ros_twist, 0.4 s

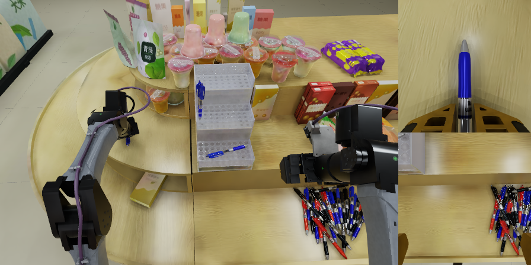R 272 -274 309, 49 -1 -87, -1 -100 1, 93. L 556 262 168, 58 16 -80, 27 -96 -1, 10. Camera 2 0 777, 66 -2 -75, -4 -100 -1

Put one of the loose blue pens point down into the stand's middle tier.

right_twist: {linear: {x: 0.000, y: 0.000, z: 0.000}, angular: {x: 0.00, y: 0.00, z: 0.00}}
right_gripper: {position: 0.093}
left_twist: {linear: {x: -0.208, y: -0.107, z: 0.021}, angular: {x: 0.01, y: -0.02, z: -0.63}}
left_gripper: {position: 0.002}
